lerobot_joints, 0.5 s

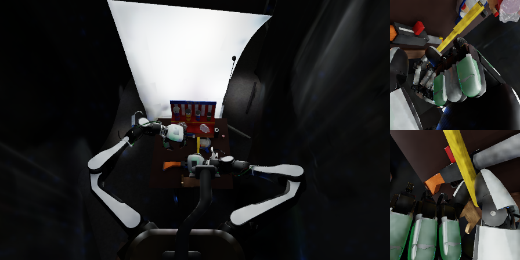R joints -30 -57 42 -74 16 -46, 345 -42 62, -12 2 -99, -6 -100 -2, 10, tips 48 89 64, 47 55 69, 21 76 6, 35 74 -11, 48 72 -25. L joints 12 -73 90 108 -60 -31, 427 79 107, -55 -13 -83, 22 -98 1, 27, tips 31 -97 73, 31 -43 75, 20 -73 13, 36 -71 1, 49 -73 -16. Camera -101 -20 1123, 54 0 -84, 0 -100 1
{"right_j1.pos": -30.3, "right_j2.pos": -56.7, "right_j3.pos": 42.5, "right_j4.pos": -74.2, "right_j5.pos": 16.3, "right_j6.pos": -45.9, "right_grip.pos": 10, "right_thumb_x.pos": 47.6, "right_thumb_y.pos": 88.9, "right_thumb_z.pos": 64.4, "right_index_x.pos": 46.7, "right_index_y.pos": 54.6, "right_index_z.pos": 69.1, "right_middle_x.pos": 21.5, "right_middle_y.pos": 76.0, "right_middle_z.pos": 5.6, "right_ring_x.pos": 34.6, "right_ring_y.pos": 73.5, "right_ring_z.pos": -10.5, "right_little_x.pos": 48.1, "right_little_y.pos": 72.5, "right_little_z.pos": -25.0, "left_j1.pos": 12.2, "left_j2.pos": -72.5, "left_j3.pos": 90.0, "left_j4.pos": 107.5, "left_j5.pos": -60.2, "left_j6.pos": -30.7, "left_grip.pos": 28, "left_thumb_x.pos": 31.0, "left_thumb_y.pos": -96.8, "left_thumb_z.pos": 72.8, "left_index_x.pos": 31.5, "left_index_y.pos": -43.1, "left_index_z.pos": 75.1, "left_middle_x.pos": 19.9, "left_middle_y.pos": -73.0, "left_middle_z.pos": 13.4, "left_ring_x.pos": 35.8, "left_ring_y.pos": -71.5, "left_ring_z.pos": 1.3, "left_little_x.pos": 48.9, "left_little_y.pos": -72.9, "left_little_z.pos": -15.8}

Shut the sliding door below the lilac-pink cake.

{"right_j1.pos": -30.3, "right_j2.pos": -52.9, "right_j3.pos": 39.7, "right_j4.pos": -76.4, "right_j5.pos": 16.8, "right_j6.pos": -43.6, "right_grip.pos": 0, "right_thumb_x.pos": 47.7, "right_thumb_y.pos": 89.0, "right_thumb_z.pos": 64.3, "right_index_x.pos": 46.7, "right_index_y.pos": 54.5, "right_index_z.pos": 69.2, "right_middle_x.pos": 21.5, "right_middle_y.pos": 76.0, "right_middle_z.pos": 5.6, "right_ring_x.pos": 34.6, "right_ring_y.pos": 73.5, "right_ring_z.pos": -10.5, "right_little_x.pos": 48.1, "right_little_y.pos": 72.5, "right_little_z.pos": -25.0, "left_j1.pos": 12.2, "left_j2.pos": -72.2, "left_j3.pos": 88.7, "left_j4.pos": 107.9, "left_j5.pos": -58.7, "left_j6.pos": -28.7, "left_grip.pos": 34, "left_thumb_x.pos": 31.0, "left_thumb_y.pos": -96.0, "left_thumb_z.pos": 72.6, "left_index_x.pos": 31.5, "left_index_y.pos": -43.8, "left_index_z.pos": 74.9, "left_middle_x.pos": 19.9, "left_middle_y.pos": -73.0, "left_middle_z.pos": 13.4, "left_ring_x.pos": 35.8, "left_ring_y.pos": -71.5, "left_ring_z.pos": 1.3, "left_little_x.pos": 48.9, "left_little_y.pos": -72.9, "left_little_z.pos": -15.8}
